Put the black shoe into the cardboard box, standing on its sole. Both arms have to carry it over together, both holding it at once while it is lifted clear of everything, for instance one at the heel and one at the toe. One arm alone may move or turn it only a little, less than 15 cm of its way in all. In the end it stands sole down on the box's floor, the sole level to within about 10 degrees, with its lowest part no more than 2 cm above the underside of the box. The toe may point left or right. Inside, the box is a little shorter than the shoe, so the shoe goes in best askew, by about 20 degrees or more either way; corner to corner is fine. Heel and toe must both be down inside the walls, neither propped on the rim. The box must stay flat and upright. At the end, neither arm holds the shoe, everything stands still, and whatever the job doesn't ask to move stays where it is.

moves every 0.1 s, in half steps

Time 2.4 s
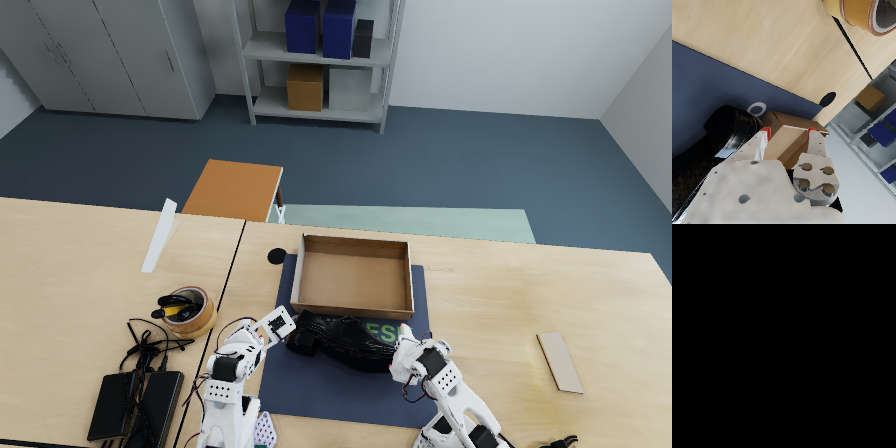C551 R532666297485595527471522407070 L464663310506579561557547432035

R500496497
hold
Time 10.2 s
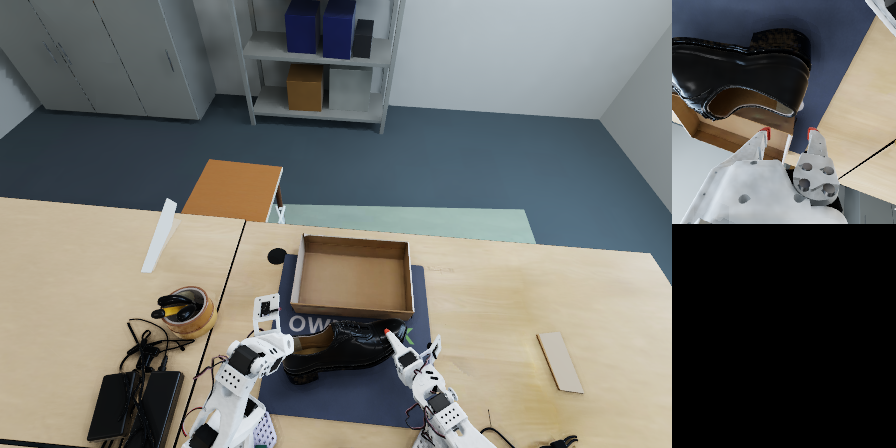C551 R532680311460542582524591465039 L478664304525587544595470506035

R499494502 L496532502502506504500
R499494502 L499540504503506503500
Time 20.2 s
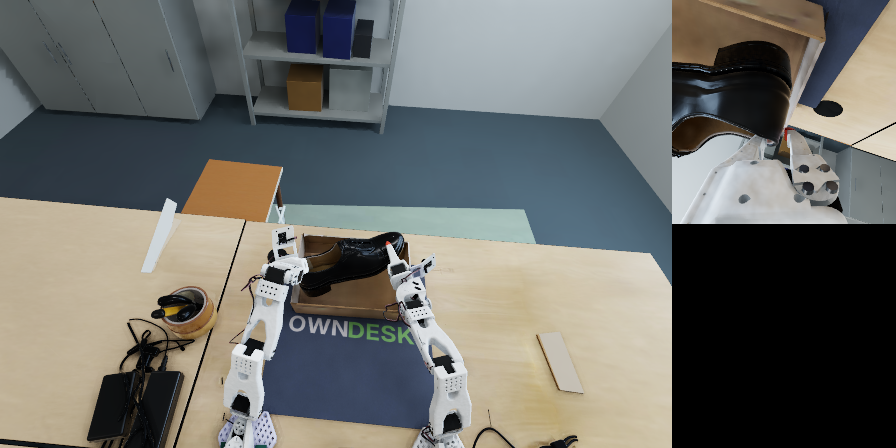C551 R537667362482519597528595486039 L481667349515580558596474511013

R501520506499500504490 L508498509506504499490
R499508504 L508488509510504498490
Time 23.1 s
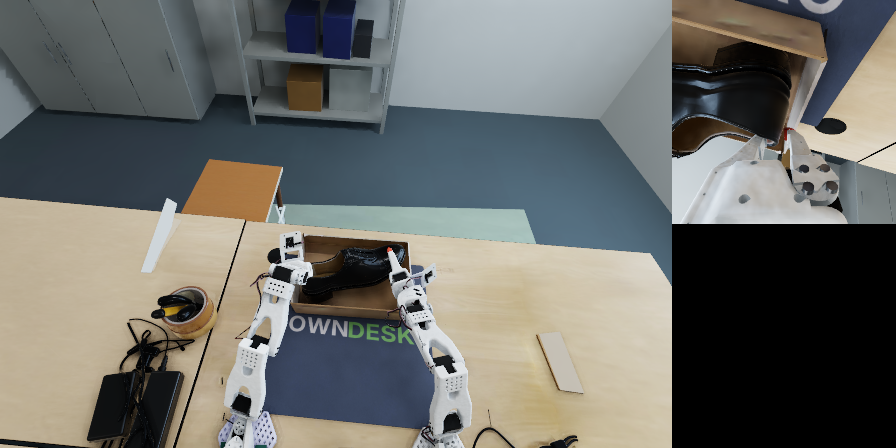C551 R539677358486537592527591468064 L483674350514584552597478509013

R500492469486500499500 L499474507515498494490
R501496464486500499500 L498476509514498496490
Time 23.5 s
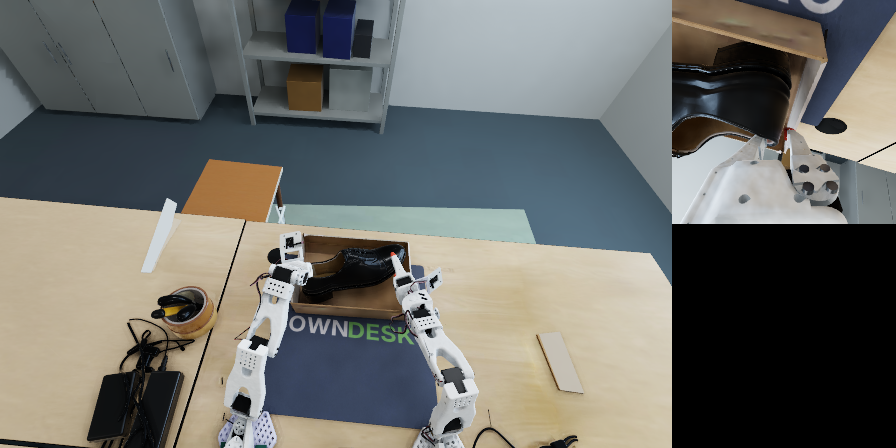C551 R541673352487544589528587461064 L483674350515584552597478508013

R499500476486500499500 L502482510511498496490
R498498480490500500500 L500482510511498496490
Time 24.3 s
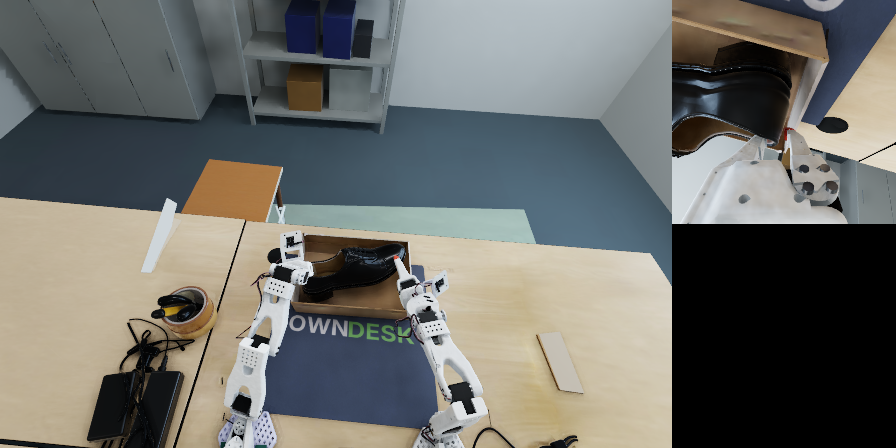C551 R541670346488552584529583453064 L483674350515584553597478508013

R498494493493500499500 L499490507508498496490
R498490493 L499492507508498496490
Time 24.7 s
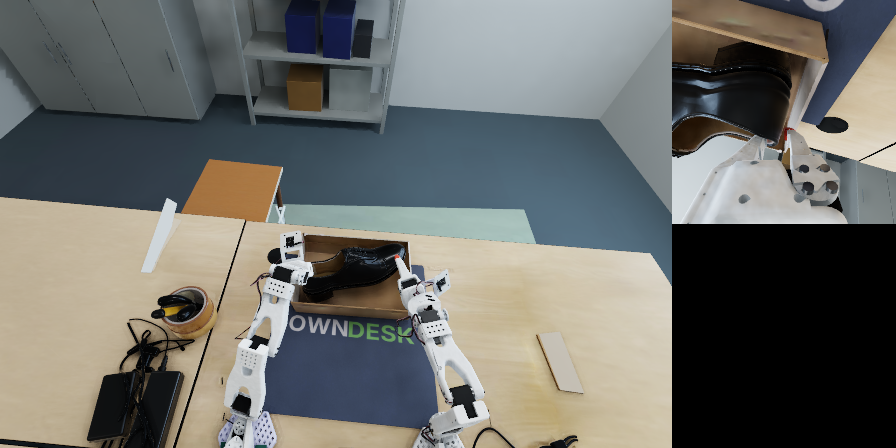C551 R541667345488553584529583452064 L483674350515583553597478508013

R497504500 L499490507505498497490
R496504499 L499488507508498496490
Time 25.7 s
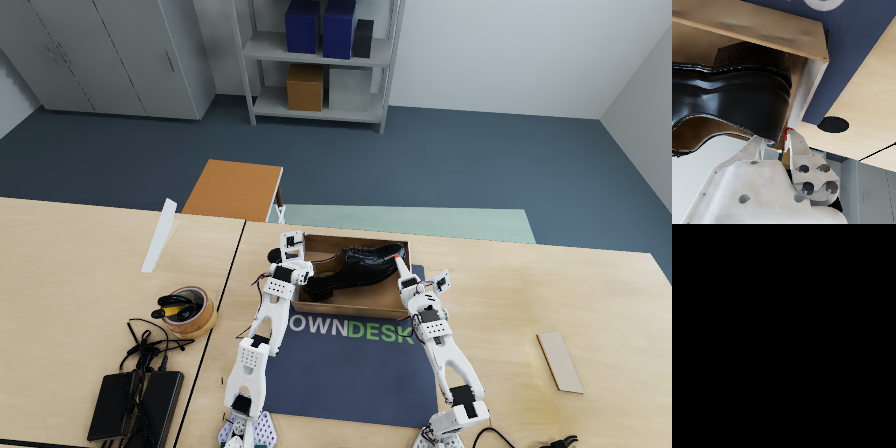C551 R541667345488553584529583452064 L483674351515583553597478508013

R496506499 L499488507508498496490
R496508499 L499488507508498496490
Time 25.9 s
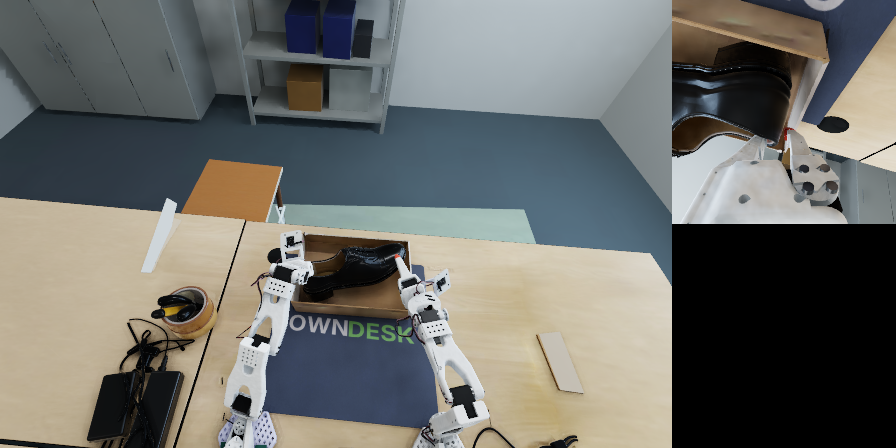C551 R541667345488553584529583452064 L483674351515583553597478508013

R498508499 L499488507508498496490
R497508497 L498490506507498498490
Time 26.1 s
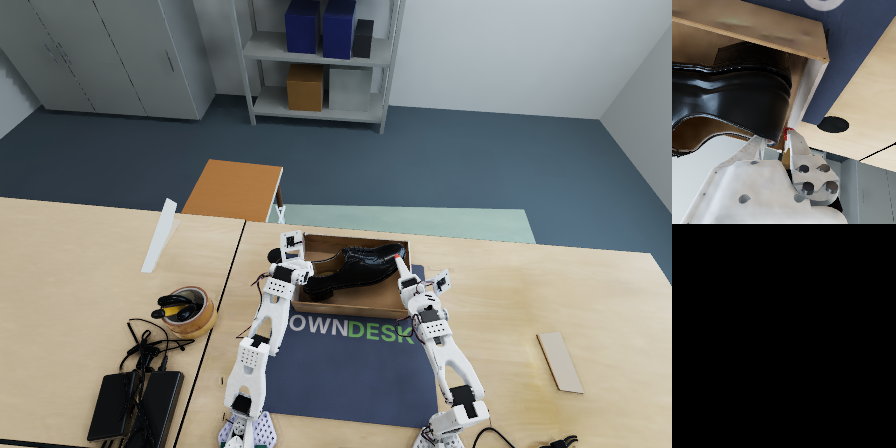C551 R541667345488553584529583452064 L483674351515583553597478508013

R496508499 L498490506505498497490
R497508500 L501490506508498496525
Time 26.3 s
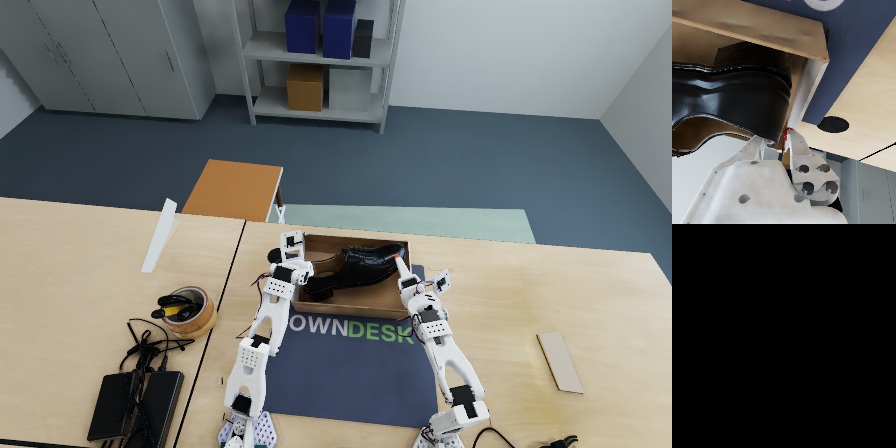C551 R541667345488553584529583452064 L483674351515583554597477508014

R498508499 L501490506508498496525
R497508497 L498488506507498498521
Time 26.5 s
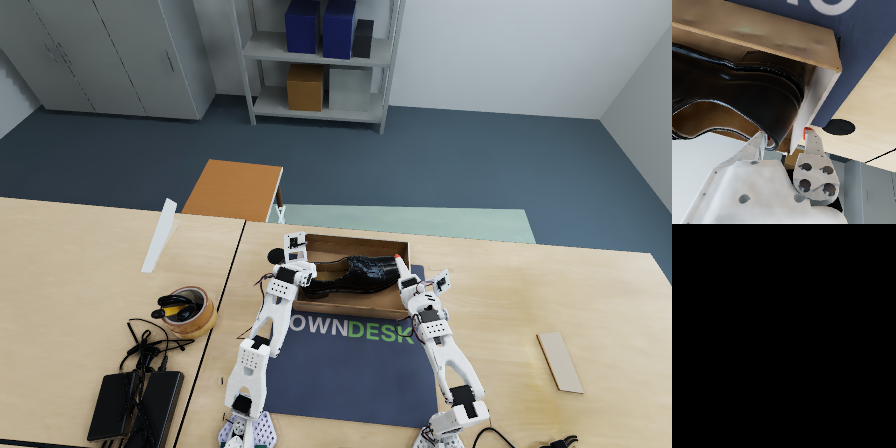C551 R541667345488553584529583452064 L485674350516583554597477507033

R496508499 L488486508507494498506
R496506499 L493488505505496497500
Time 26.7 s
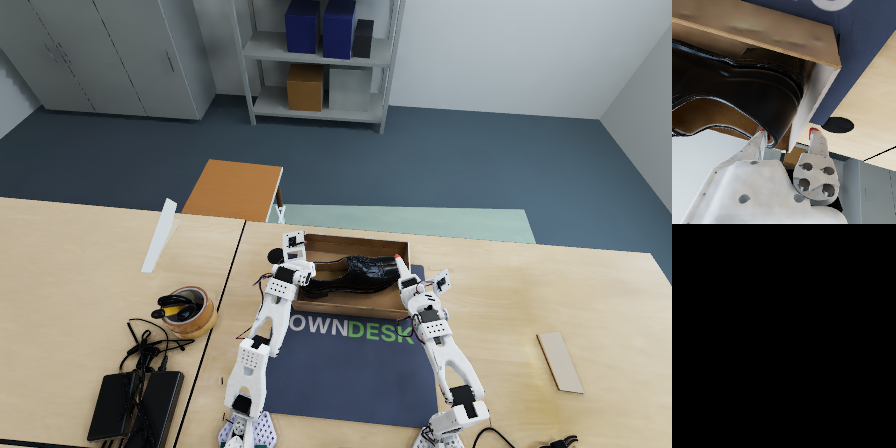C551 R541667345488553584529583452064 L484674351516583554597476507036

R496506499 L493488505
R496508499 L493488505
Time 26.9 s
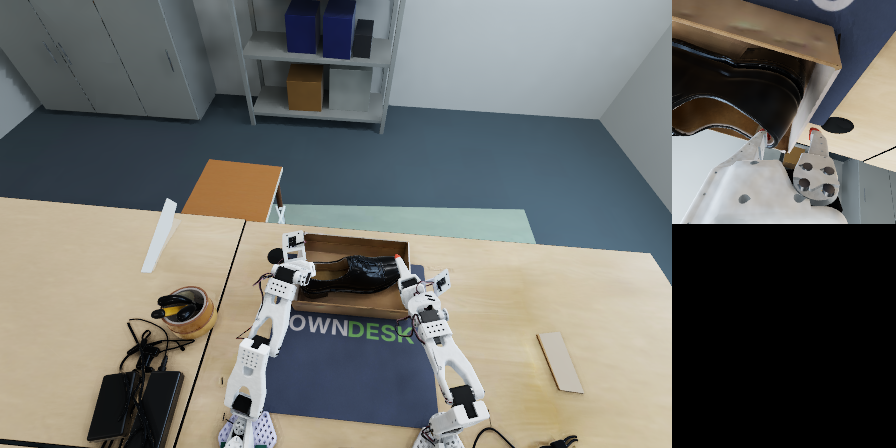C551 R541667345488553584529583452064 L484674351516583554597476507036

R498500496494500501500 L495488506507498498500
R498490493493500499500 L499486504507500498500
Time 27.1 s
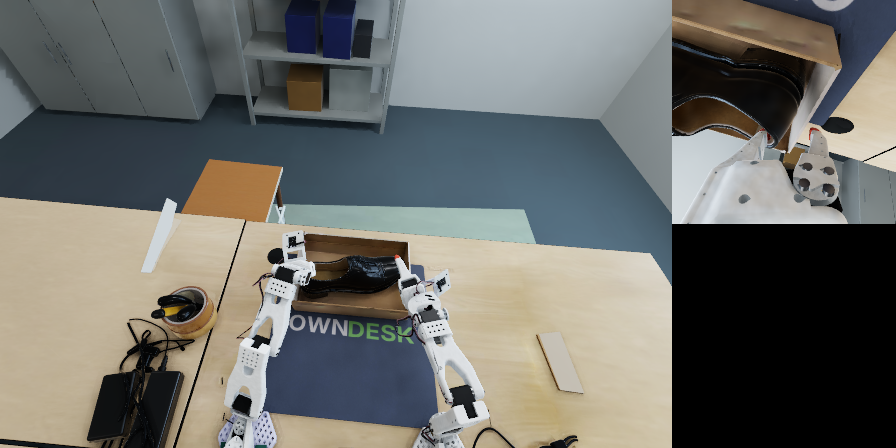C551 R541667345489554583530582451064 L484674351516583554597476508036

R500478487490500500500 L500484503507500498500
R502470481488502498500 L503480503508502496500
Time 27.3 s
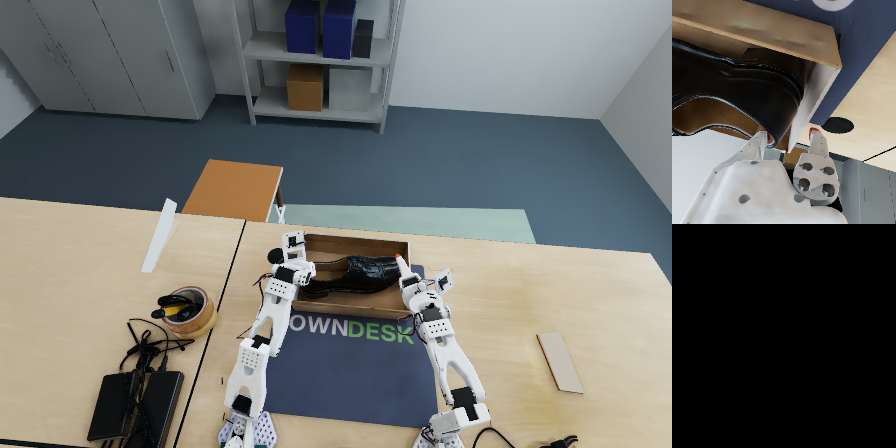C551 R541664343489558581530579447064 L484674351516583554597476507036

R514468470486506499500 L504464493510502498500
R528470463486510499500 L500450484511502496500
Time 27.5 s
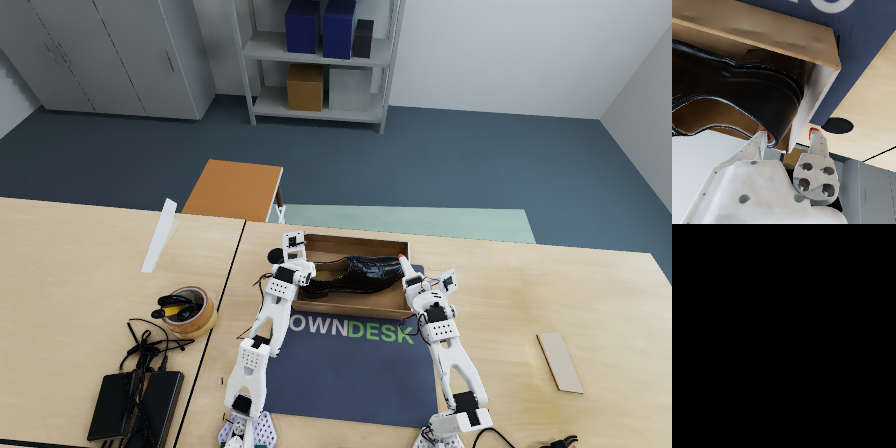C551 R543661340492562578530576442064 L484671350517581556597475507036

R541480459488516498500 L494436482515500494500
R551488457488520498500 L491448480511500496500
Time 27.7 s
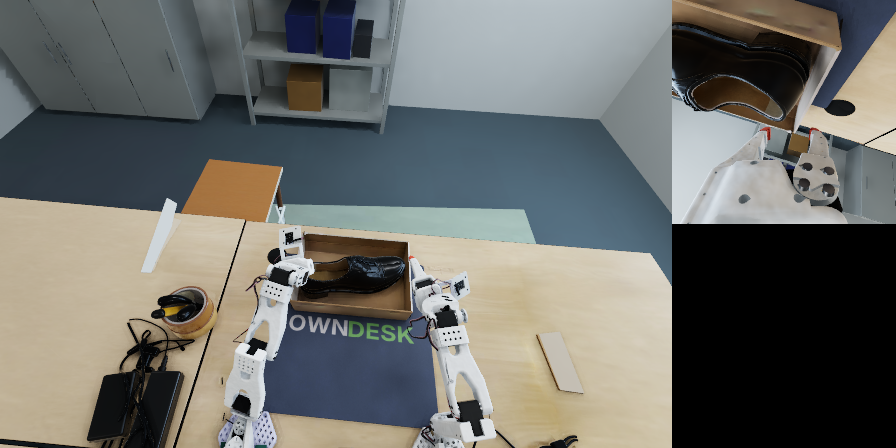C551 R547658337495563578527576441064 L484665349518578560596473505036

R537498468490514500500 L493468486
R535512464490516500500 L493472486504500498500
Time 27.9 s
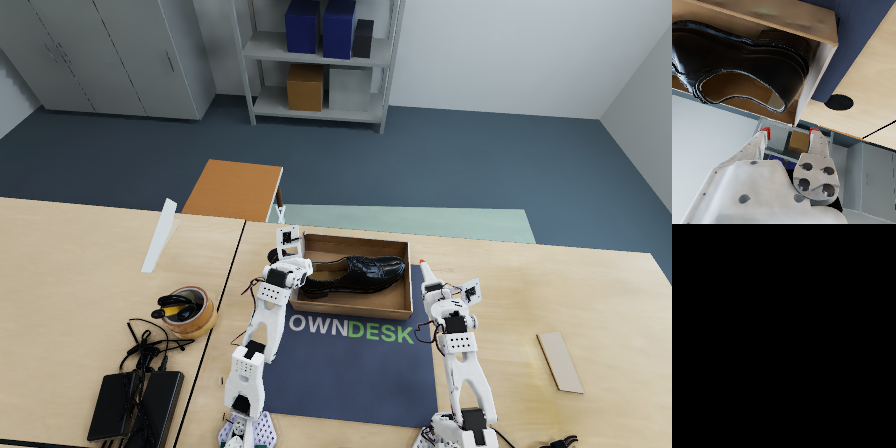C551 R552657332501565576523574436064 L484662347519577561596473505036

R544520453489520501500 L491470485507498498500
R545520451489520501500 L490468484507498498500
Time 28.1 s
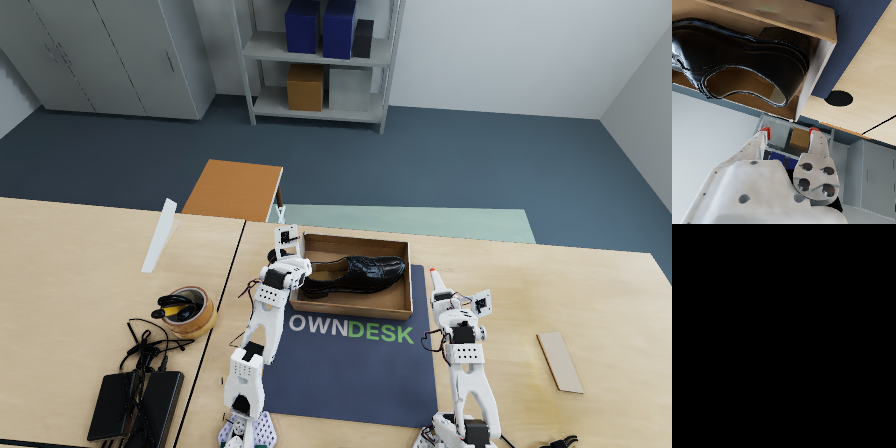C551 R557658327507567574518572433064 L483658345520575563596472504036

R540524455489520501500 L490470484507498498500
R537528458492520501500 L490480487
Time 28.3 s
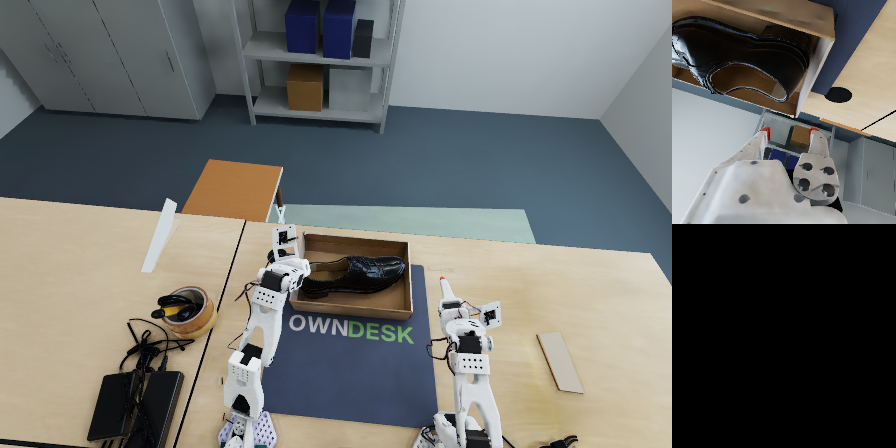C551 R561660323512569572514570430064 L483656344520575564596472504036

R530526463492518501500 L490476490506498499500
R525524469493514502500 L492482491
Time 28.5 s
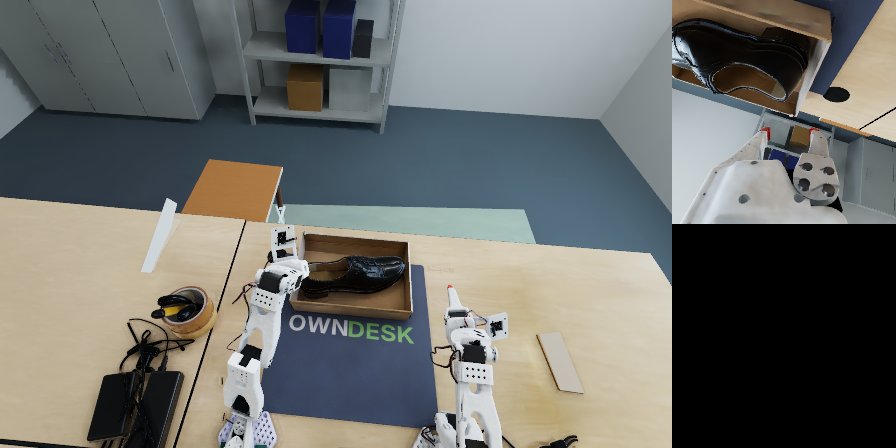C551 R564662319516570570509569429064 L482655343520575563596472504036

R515516481494510501500 L494486495
R513514485494508501500 L494488498504498498500
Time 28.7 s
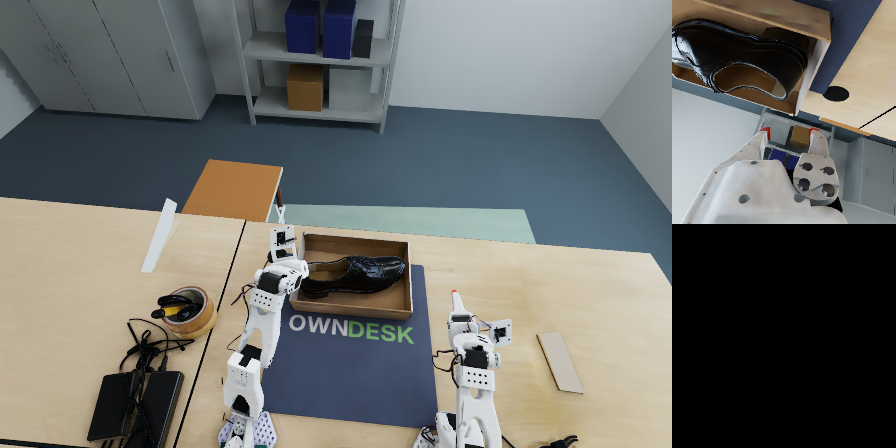C551 R566663318518570569507569428064 L482655342520575563596472504036

R511516483494508501500 L493486496504498498500
R511516483496508502500 L493486496504498498500
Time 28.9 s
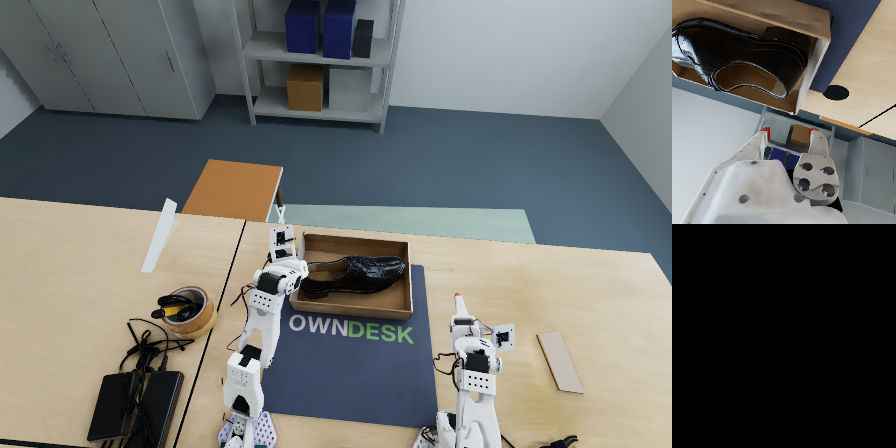C551 R567663316520570568505569428064 L482654342520574564596471503036

R509514486496506502500 L493490496
R509514489496506502500 L493492496
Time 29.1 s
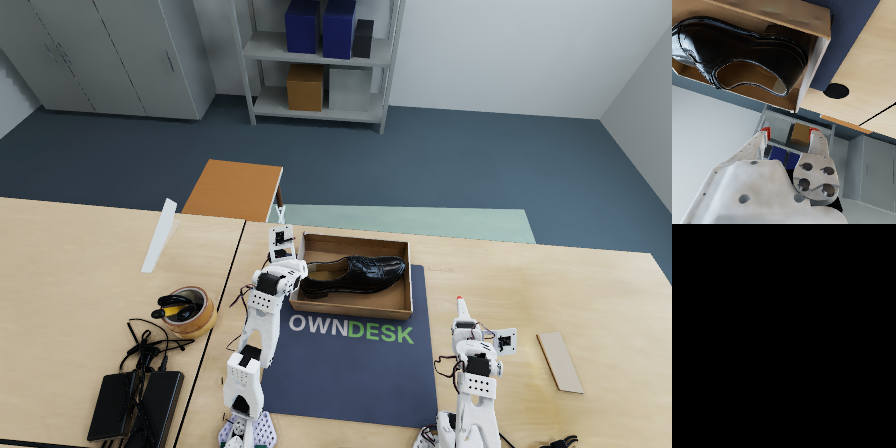C551 R568664315521571568504569427064 L482653342520574564596471503036

R509514489493506502500 L494490498504498498500
R509512489496506502500 L494492498
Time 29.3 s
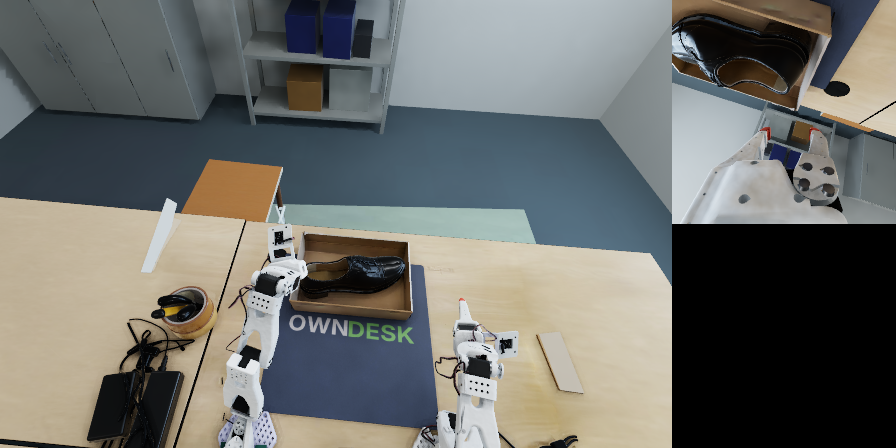C551 R569665314523571567502568427064 L482652341520573566596471503036

R506510489496504502500 L493492496
R502508494 L493494499
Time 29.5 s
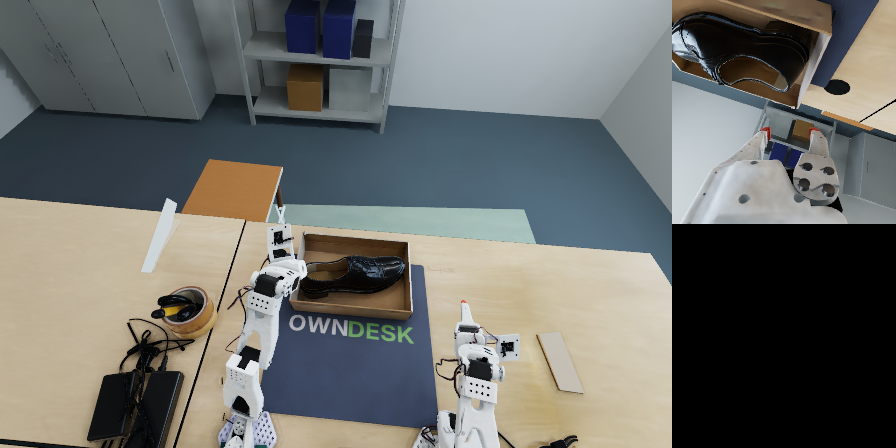C551 R570665313524571566501568427064 L482652341520572566595470503036

R500508497 L494498501
R500508497 L494498501
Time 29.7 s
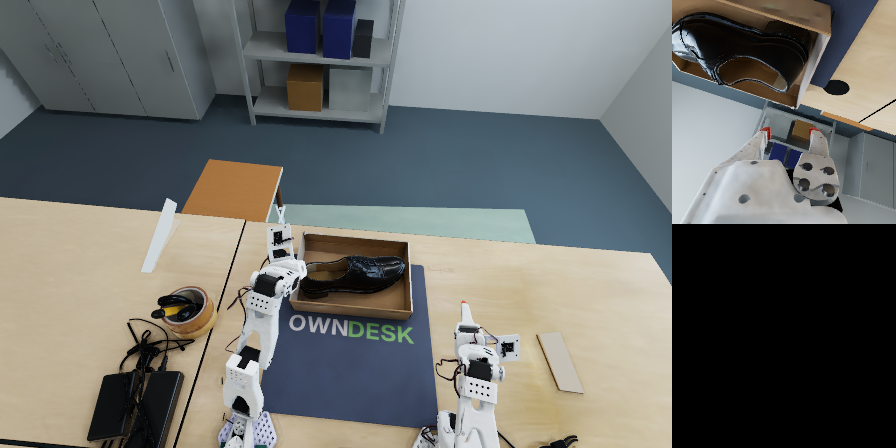C551 R570665313524571566501568426064 L482652341520572566596471503036

R500506497 L494500501
R500506497 L494496501
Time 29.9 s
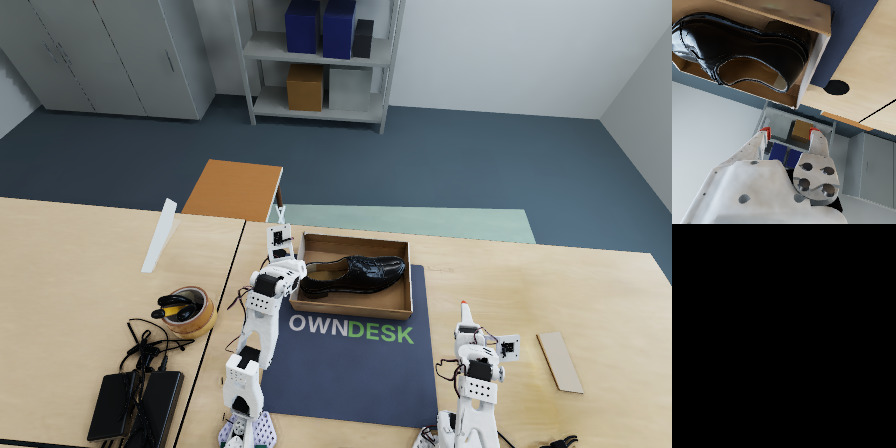C551 R570665313524571566501568427064 L482652341520572566596471503036

R500506497 L496496499
R500506497 L496498499
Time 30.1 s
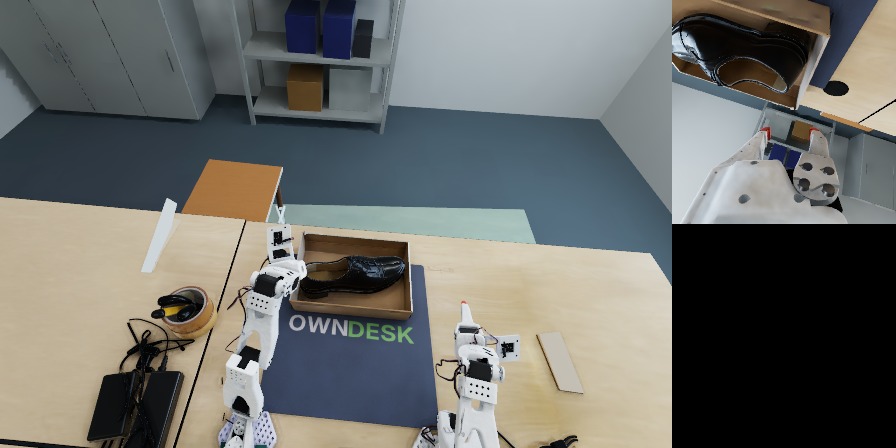C551 R570665313524571566501568427064 L482652341520573566596471503036

R500506500 L494498501
R500506500 L494496501
R500506497 L496498502
R498506499 L494500501
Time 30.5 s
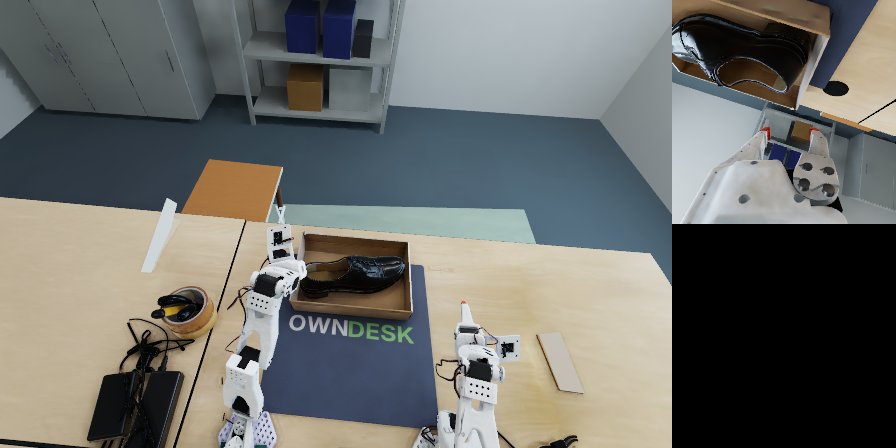C551 R570665313524571566501568427064 L482652341520573565596471503036

R500506500 L494496501
R500506500 L496496502
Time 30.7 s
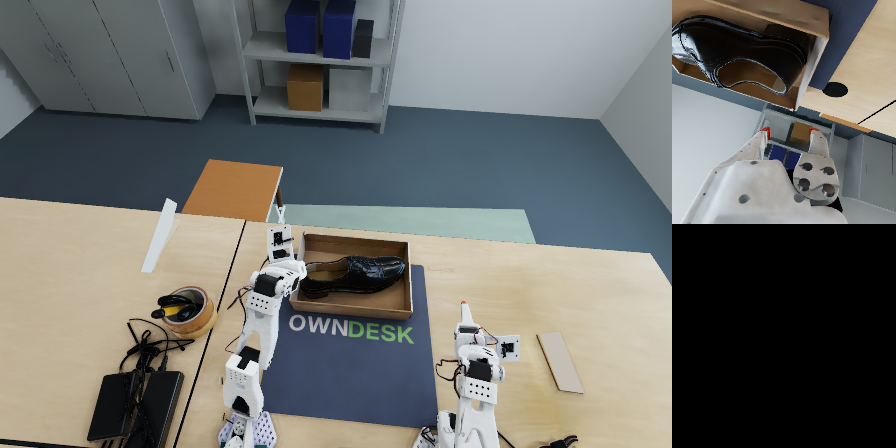C551 R570665313524571566501568427064 L481652341520573565596471503036

R500508497 L496496502
R498506499 L494496501
R500506500 L496498502
R500506500 L496496502
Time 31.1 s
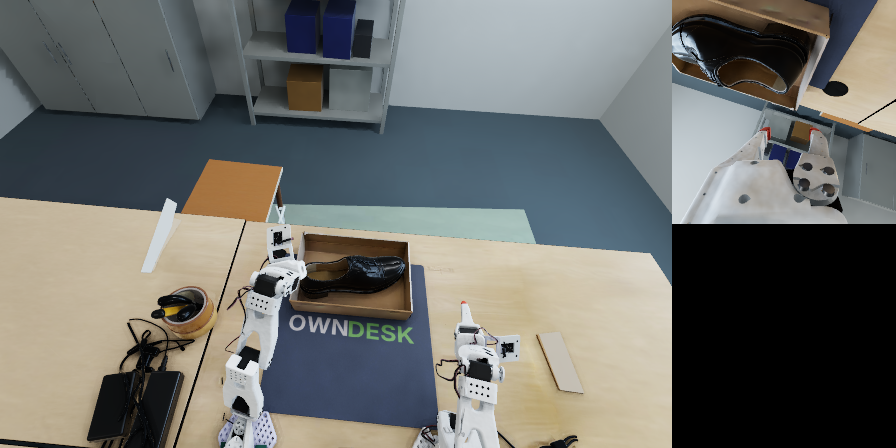C551 R570665313524571566501568426064 L481652341520573565596471503036

R498506499 L494498501
R498506499 L494500501
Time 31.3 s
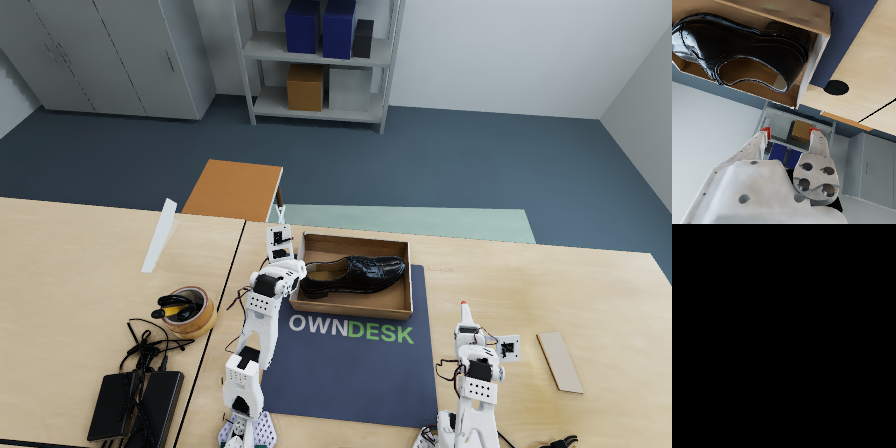C551 R570665313524571566501568426064 L481652341520573565596471503036

R500506500 L496498502
R500506500 L496494502
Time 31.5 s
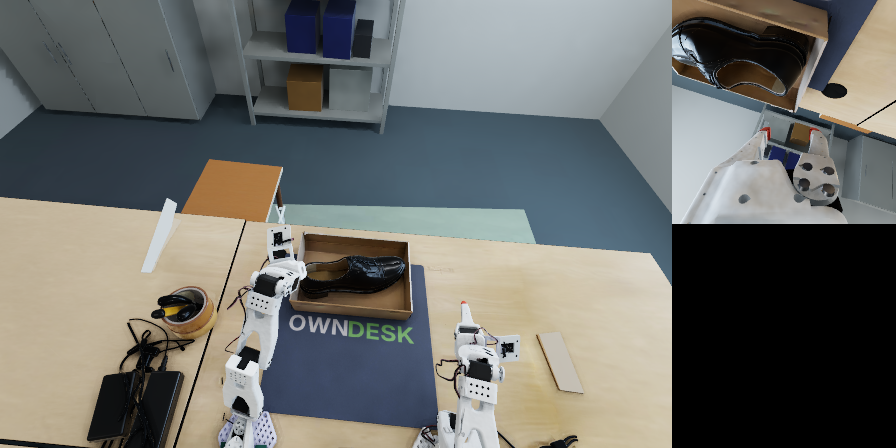C551 R570665313524571566501568426064 L481653340520574564596471504036

R500506500 L496494502
R498506499 L496496502
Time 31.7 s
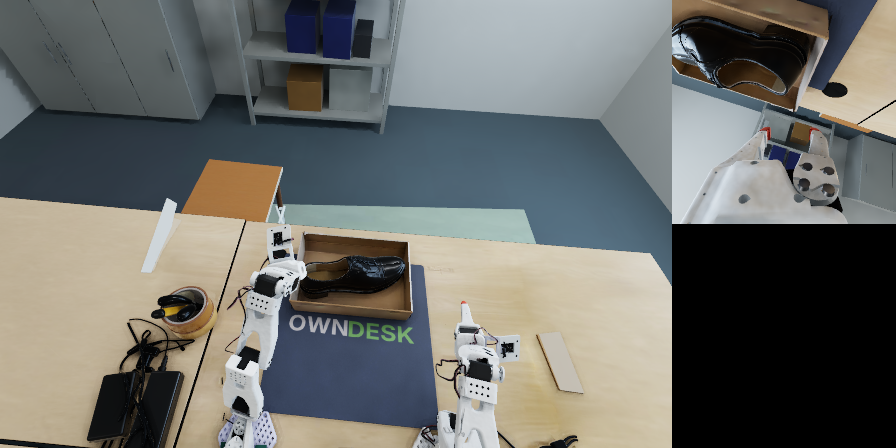C551 R570665313524571566501568426064 L481652341520574565596471504036

R498506499 L496496502
R500506500 L496496502
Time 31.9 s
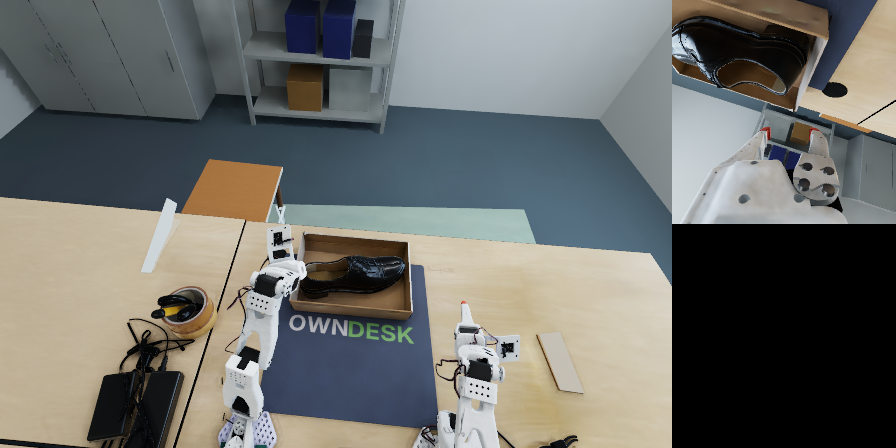C551 R570665313524571566501568426064 L481652341520574565596471504036

R500506500 L496496502
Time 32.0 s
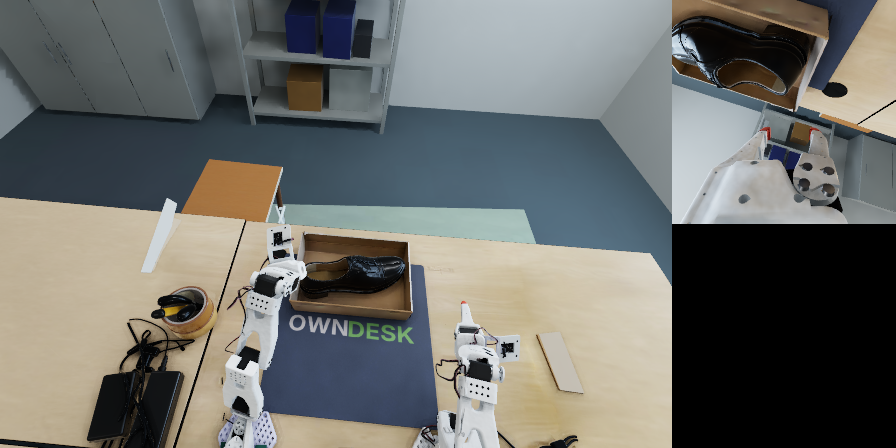C551 R570665313524571566501568426064 L481652341520574565596471504036

done
